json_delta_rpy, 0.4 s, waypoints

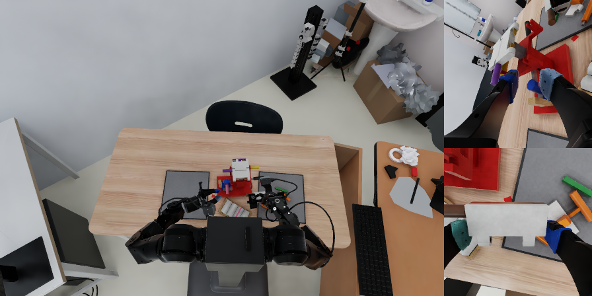R 249 -137 115, 41 10 -90, 16 -99 -4, 76. L 247 59 161, 46 -86 -22, -62 -13 -77, 24. Camera -111 17 1246, 47 2 -88, 2 -100 -2

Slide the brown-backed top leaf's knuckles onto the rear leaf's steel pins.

{"right": {"position": {"x": -16.4, "y": 55.4, "z": 25.4}, "rotation": {"roll": 2.8, "pitch": -4.2, "yaw": -3.8}, "grip": 0.37}, "left": {"position": {"x": -13.5, "y": -8.9, "z": -1.0}, "rotation": {"roll": 4.8, "pitch": -7.3, "yaw": 2.3}}}
